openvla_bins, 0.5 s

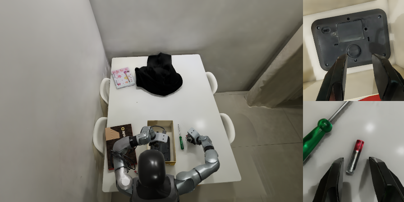R 272 266 1200, -40 9 91, 73 -58 37, 30. L 41 270 1059, 37 60 71, -22 80 -55, 30. Camera 1164, 1 -54 -84

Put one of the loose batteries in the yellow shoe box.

128 128 128 128 129 128 95 96 145 115 116 169 121 93
